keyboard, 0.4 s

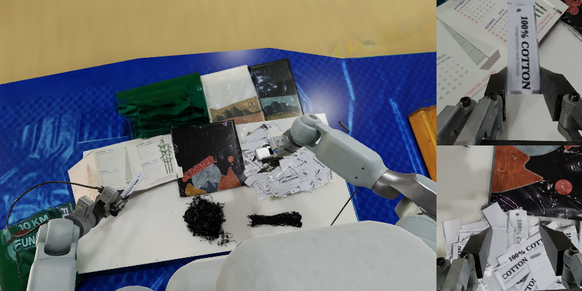R 153 1054 309, -43 89 -14, -33 -1 94, 51. L -338 1003 191, 31 78 54, 85 3 -52, 30. Camera 1190, 0 94 35, 100 0 0

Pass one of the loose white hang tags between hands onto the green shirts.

R> d108 f10 s15 e1 L> a97 f6 s47 i2 q22 l1 x6
